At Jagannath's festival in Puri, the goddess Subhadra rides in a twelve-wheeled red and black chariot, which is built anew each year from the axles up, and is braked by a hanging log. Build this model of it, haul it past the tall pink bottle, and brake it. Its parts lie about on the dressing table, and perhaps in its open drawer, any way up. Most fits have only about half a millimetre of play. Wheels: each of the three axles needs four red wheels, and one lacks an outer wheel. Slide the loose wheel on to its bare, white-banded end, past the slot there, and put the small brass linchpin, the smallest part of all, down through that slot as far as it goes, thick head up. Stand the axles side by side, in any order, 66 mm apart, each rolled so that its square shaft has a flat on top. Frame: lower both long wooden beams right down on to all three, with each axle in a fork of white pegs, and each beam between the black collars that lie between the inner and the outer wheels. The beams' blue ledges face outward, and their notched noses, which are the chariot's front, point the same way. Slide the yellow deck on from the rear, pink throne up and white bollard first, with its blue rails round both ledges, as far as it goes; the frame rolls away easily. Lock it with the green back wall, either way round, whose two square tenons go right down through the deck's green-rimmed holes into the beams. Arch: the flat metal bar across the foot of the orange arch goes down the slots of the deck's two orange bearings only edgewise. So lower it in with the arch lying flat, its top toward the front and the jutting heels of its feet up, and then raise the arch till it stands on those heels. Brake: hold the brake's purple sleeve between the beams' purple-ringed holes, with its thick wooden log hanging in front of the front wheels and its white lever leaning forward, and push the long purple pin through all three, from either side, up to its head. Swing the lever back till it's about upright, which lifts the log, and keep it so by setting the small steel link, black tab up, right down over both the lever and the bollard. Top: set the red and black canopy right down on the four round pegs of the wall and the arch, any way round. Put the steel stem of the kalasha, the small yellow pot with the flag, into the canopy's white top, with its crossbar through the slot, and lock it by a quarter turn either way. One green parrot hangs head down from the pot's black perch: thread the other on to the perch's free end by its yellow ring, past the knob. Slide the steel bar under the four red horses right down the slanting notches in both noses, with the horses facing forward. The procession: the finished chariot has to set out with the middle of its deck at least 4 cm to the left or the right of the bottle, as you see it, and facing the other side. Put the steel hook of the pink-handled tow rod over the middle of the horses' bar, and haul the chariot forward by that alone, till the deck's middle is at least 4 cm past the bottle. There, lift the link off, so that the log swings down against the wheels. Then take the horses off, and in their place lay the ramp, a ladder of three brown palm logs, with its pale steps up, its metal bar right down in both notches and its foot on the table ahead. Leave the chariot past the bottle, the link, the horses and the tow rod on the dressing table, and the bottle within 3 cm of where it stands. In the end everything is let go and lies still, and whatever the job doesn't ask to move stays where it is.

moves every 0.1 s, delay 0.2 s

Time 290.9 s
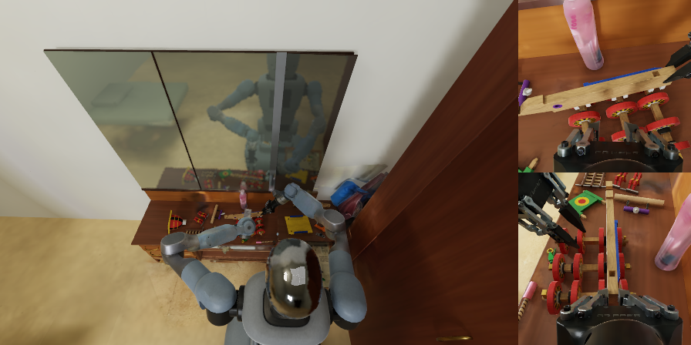C549 R497813429436577490486501599014e585724361 L477813413496587550599509492035e400729336

L503507508489489497500
L501506505492492498500
L501505504494494498500e508492511
L499503503496496498500e504488509
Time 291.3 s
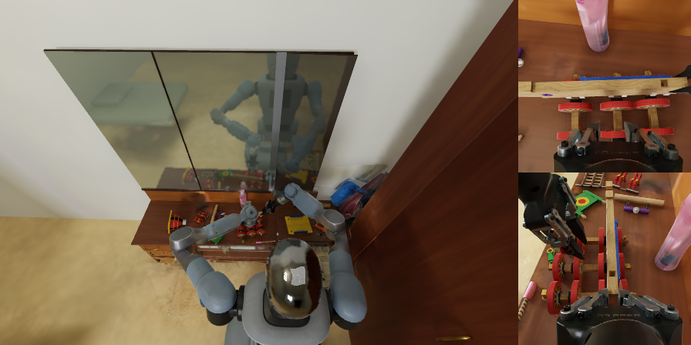C549 R497813429436577490486501599014e585724361 L479817414495595532600502509035e407730342

L499501504498497499500
L499501501
hold
hold
